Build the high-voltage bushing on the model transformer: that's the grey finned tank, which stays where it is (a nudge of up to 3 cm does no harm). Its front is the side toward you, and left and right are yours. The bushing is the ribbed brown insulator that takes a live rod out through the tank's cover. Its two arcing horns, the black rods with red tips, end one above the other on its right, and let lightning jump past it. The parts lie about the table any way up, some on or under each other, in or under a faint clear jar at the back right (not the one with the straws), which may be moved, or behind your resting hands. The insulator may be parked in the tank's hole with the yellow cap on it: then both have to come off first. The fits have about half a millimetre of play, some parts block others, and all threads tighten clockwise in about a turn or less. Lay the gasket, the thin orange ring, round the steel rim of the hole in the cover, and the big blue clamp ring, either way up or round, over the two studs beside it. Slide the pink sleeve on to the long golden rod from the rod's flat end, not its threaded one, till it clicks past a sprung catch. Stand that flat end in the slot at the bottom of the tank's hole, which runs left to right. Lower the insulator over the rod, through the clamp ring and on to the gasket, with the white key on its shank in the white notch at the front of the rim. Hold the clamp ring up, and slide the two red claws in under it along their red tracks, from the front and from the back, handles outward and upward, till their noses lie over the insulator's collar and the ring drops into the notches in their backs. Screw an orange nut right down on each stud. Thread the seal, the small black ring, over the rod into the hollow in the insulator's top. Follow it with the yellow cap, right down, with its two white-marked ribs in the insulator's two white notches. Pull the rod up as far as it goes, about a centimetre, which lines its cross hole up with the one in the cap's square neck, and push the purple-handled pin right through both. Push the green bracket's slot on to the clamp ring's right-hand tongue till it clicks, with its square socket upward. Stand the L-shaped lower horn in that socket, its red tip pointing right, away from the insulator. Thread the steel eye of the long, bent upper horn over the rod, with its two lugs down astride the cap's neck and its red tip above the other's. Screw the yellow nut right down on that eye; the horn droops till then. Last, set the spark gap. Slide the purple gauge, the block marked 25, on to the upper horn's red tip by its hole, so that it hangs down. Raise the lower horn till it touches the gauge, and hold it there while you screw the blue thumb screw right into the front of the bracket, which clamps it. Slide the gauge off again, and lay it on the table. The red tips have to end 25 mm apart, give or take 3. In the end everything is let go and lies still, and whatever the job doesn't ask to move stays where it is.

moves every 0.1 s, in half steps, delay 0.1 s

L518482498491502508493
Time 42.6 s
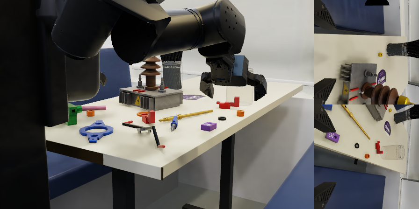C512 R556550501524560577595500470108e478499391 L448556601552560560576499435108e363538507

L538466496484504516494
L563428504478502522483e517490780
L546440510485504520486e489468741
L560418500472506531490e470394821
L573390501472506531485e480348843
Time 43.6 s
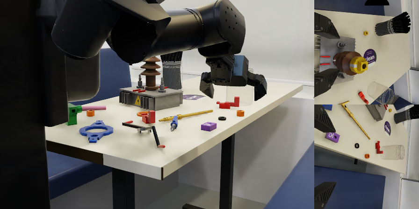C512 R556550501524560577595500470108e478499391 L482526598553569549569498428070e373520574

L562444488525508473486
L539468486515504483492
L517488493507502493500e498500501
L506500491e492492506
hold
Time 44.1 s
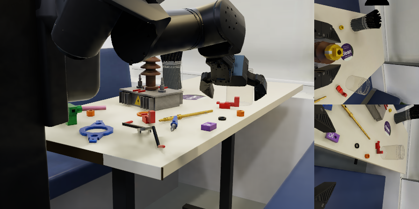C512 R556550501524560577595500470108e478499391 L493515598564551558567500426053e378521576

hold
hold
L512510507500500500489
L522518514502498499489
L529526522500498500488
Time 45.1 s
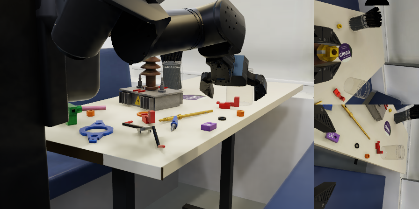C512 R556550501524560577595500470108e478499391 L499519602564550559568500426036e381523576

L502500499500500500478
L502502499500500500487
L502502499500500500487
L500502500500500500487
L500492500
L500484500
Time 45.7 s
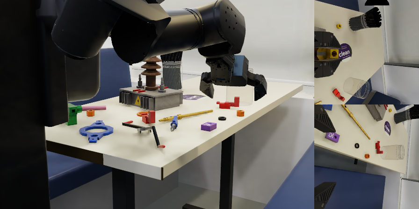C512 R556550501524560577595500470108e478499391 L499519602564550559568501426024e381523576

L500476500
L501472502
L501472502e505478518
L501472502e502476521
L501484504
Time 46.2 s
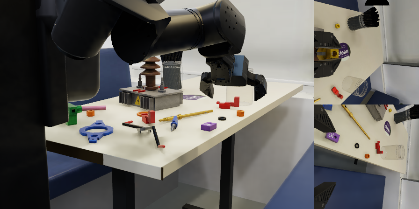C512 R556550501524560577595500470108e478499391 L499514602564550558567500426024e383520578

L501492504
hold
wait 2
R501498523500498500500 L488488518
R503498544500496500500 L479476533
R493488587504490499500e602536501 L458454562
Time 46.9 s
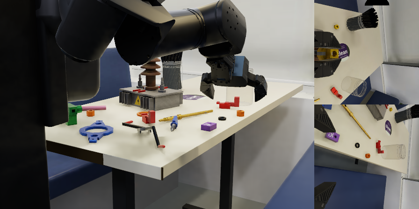C512 R557551503524560576595501470108e482501392 L498512604564551558567500426024e380517580

R484486612504486499500e631550516 L443444580
R464488618503480498500 L422476574
R453484616506478498500 L411518550502500499490
R437482610506478501500 L418572507
R432482606504478499500 L427592484
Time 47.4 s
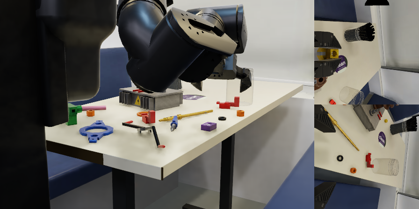C512 R549549528514558580598501482108e508514399 L481508618565549558567500426024e362508577

R428480604506478498500e593544575 L439612459
R425480603507478500500e589540585 L438612462
R427484600504478499500 L438614462
R428484601504478499500 L438612462
R429480603506478498500 L438610462
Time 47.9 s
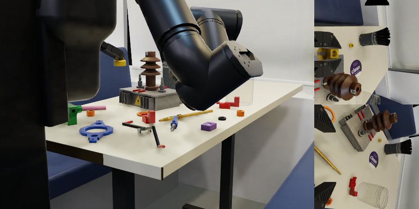C512 R532546552499556583600502500108e528526420 L466533612565548559566502425024e341510554

R428482601504478499500 L437610460
R427482602506478501500 L437610460
R427480602506478501500 L437612463
R426482601504478499500 L455600472
R426482601504478499500 L473588482
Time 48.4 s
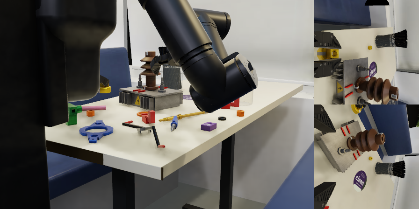C512 R514543577484553583598502518108e536533448 L452557604565549558566501425024e333511530

R430484593504480499500 L490548492
R435486587504482499500 L497520495e504510488
R453488563503486501500 Le503506491
R469492540503492501500
R489496519
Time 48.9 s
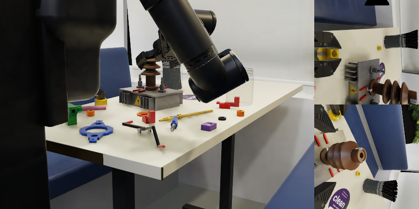C512 R500540596472550582595501532108e538533470 L450566603564550558567500426024e334512526

R493500507
hold
hold
hold
L500504500
L500508500
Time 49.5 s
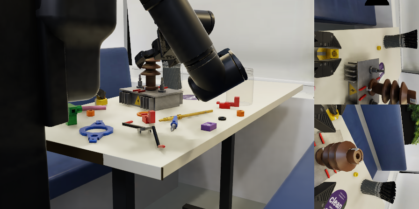C512 R498540598471550582594501533108e537532472 L450566603564550558567500425024e334512526

L499512498
L498512501
L498508501
L500500500
hold
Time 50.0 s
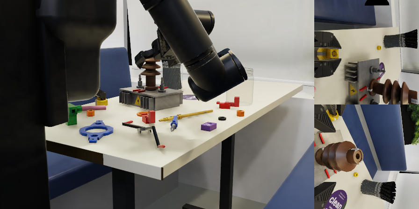C512 R498540598471550582594501533108e537532472 L450567603565550558566500425024e334513526

hold
hold
hold
R497506507500500500495 L498502501500500500514
R493510514499500498495 L500502500500500500509
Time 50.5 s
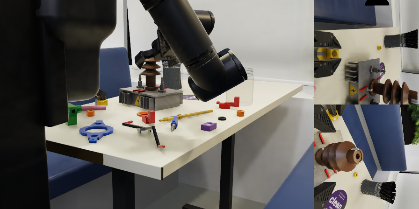C512 R498540598471550582594501533107e537532472 L450567603565550558567500425024e334512525

R486522529497500499485 L478484481500500500507
R482528541498500501487 L454466461
R484526537498500501490 L466478467
R487520528500500500495 L486498486
R493508514 L498502497
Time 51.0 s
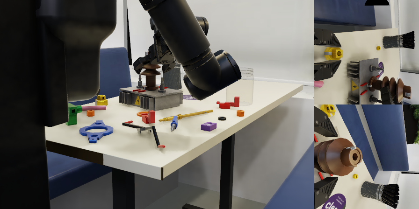C512 R495545606471551581594501533092e535533477 L445563598565550558567500425032e330506520

R497506502
R500500500500500500471
R500500500500500500471
R500500500500500500477
R500500500500500500489
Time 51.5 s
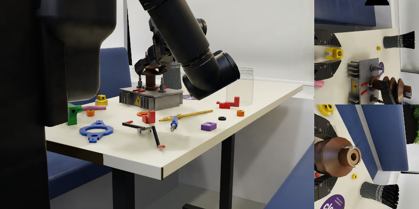C512 R495546607471550581594501533076e534533478 L445563598565550558567500425032e330506520

R500500500500500500488
R500500500500500500488
R500490500
R500476500
R500466500
R498456501
R499456503
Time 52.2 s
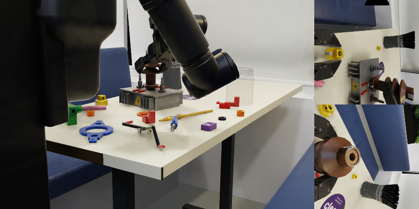C512 R495543607472552581594501533076e534532480 L445563598565550558567500425032e330506520

R498456504
R498456504
R499456503e511486519
R502468503e513486513
R505482504
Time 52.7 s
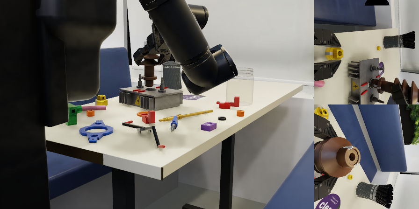C512 R494536607471551581594502533076e534531484 L445563598565550558567500425032e330506520

R504492502
R503494501
R504492502
R501492502
R501492502
R503494501
R504494502
R501494502
R501494502
R503494501
R503494501
R503494501
R503494501
R503494501
R501494502
R501496502
hold
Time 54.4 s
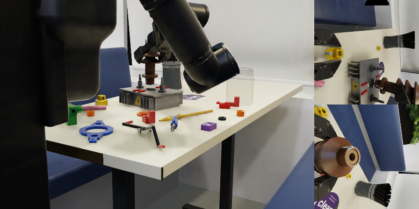C512 R494534607471551581594501533076e535530484 L445563598565550558567500425032e330506520

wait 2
R523498502
R544498501
R584500504499500498490
R612502505
R631500506498502497490
R629502505
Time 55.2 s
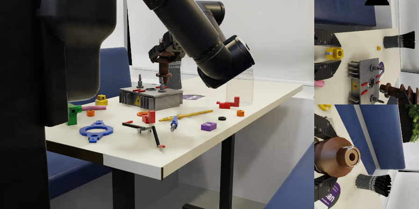C512 R511534607470551581594501535076e545525479 L445563598565550558567500425032e330506520

R624510506496502498490
R623522504
R600558502496502498490
R577592499495500496490
R540600495493500500490
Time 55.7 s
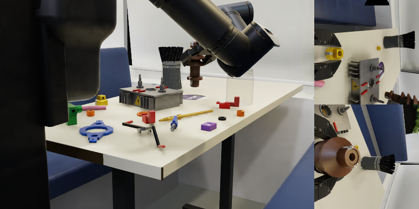C512 R538540609471552580594499534076e554517474 L445563598565550558567500425032e330506520

R520588494
R505548497
R498522497
R496502501
hold
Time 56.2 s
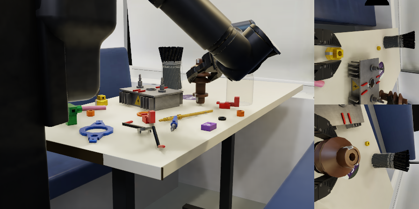C512 R542553608471554579594500534076e553519471 L445563598565550558567500425032e330506520

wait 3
R500506500
R500510500
R499510498
R499512498
R499512498
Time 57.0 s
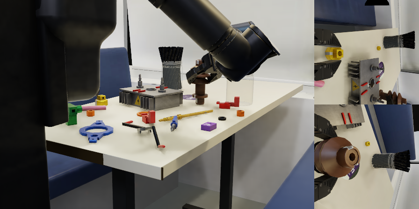C512 R542554608471554579594501534076e553519472 L445563598565550558567500425032e330506520

R499512498
R499510498
R499508498
R499508498
R501508497
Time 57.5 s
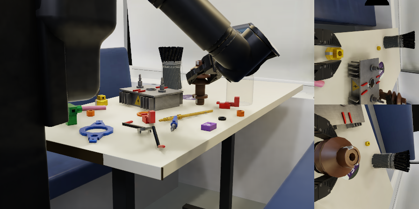C512 R542555609471553579594500534076e553519471 L445563598565550558567500425032e330506520

R499508496
R499508496
R501508497
R501508497
R499508496
R499508496
R501508497
R501508497
R499508496
R499508496
R501508497
R501508497
R499508496
R499508496
R501508497
R501508497
R499508496
R499508496
R501508497
R501508497
R499508496
R499508496497500499526 L519486489502508499500
R501508497497500499526 L537472480502516499500
R503500486499500498522 L570448465502528499508
R508492476500500500510 L592430457502536499508
R517480457 L600418452503540498512
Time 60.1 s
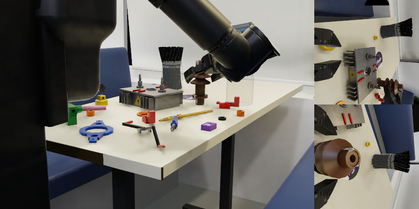C512 R542554608471553579594500535100e553519470 L454557592572550548556499417035e330505528

R523472444 L599418453506540498508
R522470437 L596424445507544500511
R520474433496498498500 L593428438507546503508
R510476411496496498500 L586432428511550505511
R504472391495494496500 L581434424514554507508e576514603
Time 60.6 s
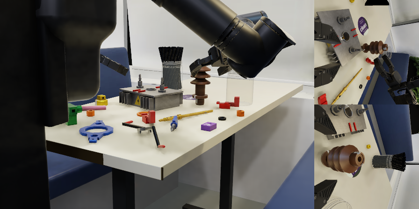C512 R546546593470554579593501536101e558514457 L478539577585550519521501402050e339503556

R501478379493492497500 L578440411514558510512
R501478379493492497500e508438391 L584434400516564509509e646576592
R501482379492492496500e502426388 L576450398522570514512e666550600
R498482379493492497500 L565468406525570519509e673512600
R497484377492492496500 L542500423527562523512
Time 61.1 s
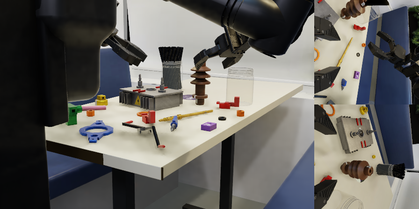C512 R546536566465556575591500542101e560501431 L494530555579559483471511405065e364510576

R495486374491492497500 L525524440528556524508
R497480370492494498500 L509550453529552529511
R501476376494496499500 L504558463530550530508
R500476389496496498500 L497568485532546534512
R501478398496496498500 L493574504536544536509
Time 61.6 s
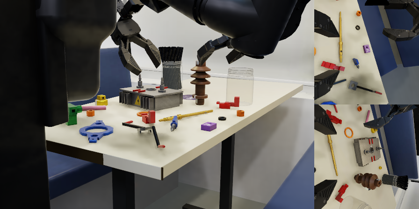C512 R544530536461560569587500549101e546499410 L498538541549581468426519435080e394499592

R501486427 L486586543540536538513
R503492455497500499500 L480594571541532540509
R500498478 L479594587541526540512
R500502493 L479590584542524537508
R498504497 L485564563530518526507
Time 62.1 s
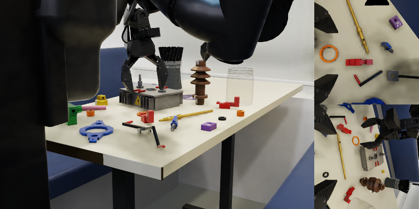C512 R544526523460562568586500551101e535501401 L495558551514598486407508464095e413482595

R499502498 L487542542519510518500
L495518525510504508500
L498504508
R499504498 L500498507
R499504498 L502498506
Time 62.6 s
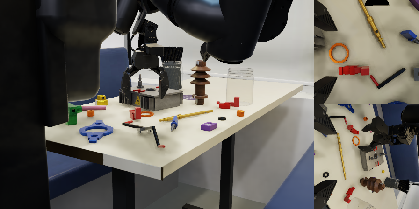C512 R544527523460562568586500551101e535501401 L493567560500600500403500474101e422477593

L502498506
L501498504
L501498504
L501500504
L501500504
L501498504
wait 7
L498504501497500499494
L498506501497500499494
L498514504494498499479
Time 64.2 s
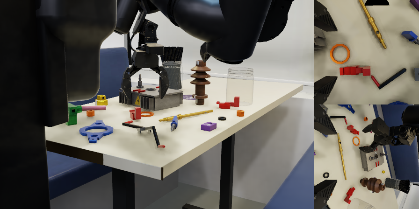C512 R544527522460562567586500551101e535500401 L493567561500600500403500474100e422478593

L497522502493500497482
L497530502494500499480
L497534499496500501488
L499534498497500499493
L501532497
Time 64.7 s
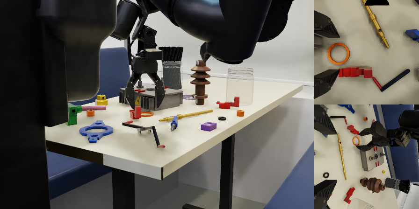C512 R544527522460562567586500551101e535500401 L493573562502600496403500474075e420481593

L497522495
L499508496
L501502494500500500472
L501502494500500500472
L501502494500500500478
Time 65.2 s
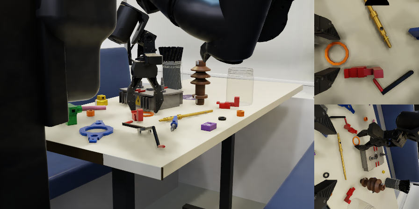C512 R544527522460562567586500551101e535500401 L492576562501600496403500474063e420483593

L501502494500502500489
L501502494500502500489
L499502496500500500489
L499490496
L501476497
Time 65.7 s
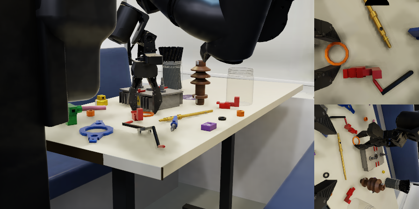C512 R544527522460562567586500551101e535500401 L492576561501600496403500474057e420482593

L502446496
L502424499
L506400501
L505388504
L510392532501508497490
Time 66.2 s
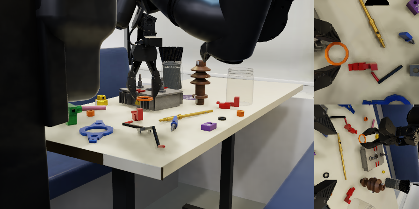C512 R544527522460562567586500551101e535500401 L492559561500600495403499474057e418475594

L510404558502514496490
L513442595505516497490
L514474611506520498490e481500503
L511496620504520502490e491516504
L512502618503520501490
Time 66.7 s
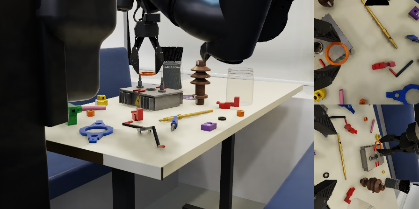C512 R544527522460562567586500551101e535500401 L494543580501600498400501490057e413467595

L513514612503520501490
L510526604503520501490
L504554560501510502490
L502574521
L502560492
